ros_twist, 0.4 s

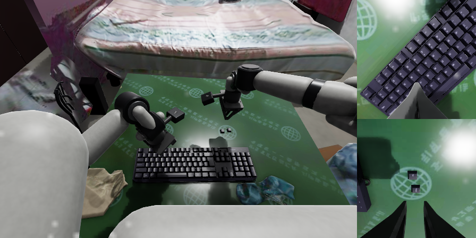R 567 -143 95, 1 -1 -100, 100 2 1, 20. L 409 99 101, 24 -22 -95, -70 -71 -1, 0. Base. Camera 65 58 591, 70 -1 -72, 0 -100 1

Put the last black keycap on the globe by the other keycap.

right_twist: {linear: {x: -0.003, y: -0.002, z: 0.000}, angular: {x: 0.00, y: 0.01, z: 0.00}}
right_gripper: {position: 0.020}
left_twist: {linear: {x: -0.002, y: 0.000, z: -0.001}, angular: {x: 0.00, y: 0.01, z: 0.00}}
left_gripper: {position: 0.000}
cmd_vel: {linear: {x: 0.000, y: 0.000}, angular: {z: 0.000}}
